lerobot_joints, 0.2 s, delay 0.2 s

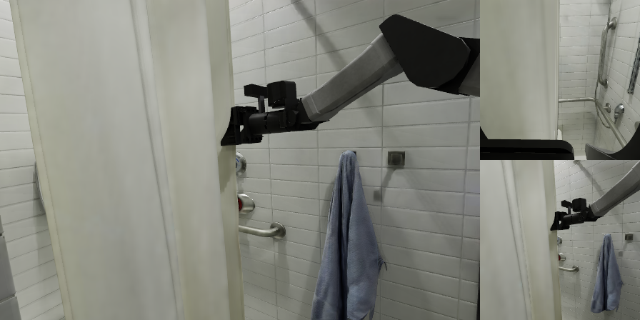R joints 9 156 130 23 -18 0, 723 168 128, 89 45 -4, 45 -89 -2, 60. Camera 80 443 163, 90 -42 -13, -43 -90 -6
{"j1.pos": 9.0, "j2.pos": 155.7, "j3.pos": 130.1, "j4.pos": 23.1, "j5.pos": -17.9, "j6.pos": 0.3, "grip.pos": 81}

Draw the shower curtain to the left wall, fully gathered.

{"j1.pos": 8.9, "j2.pos": 155.2, "j3.pos": 130.7, "j4.pos": 23.4, "j5.pos": -17.9, "j6.pos": -0.2, "grip.pos": 81}
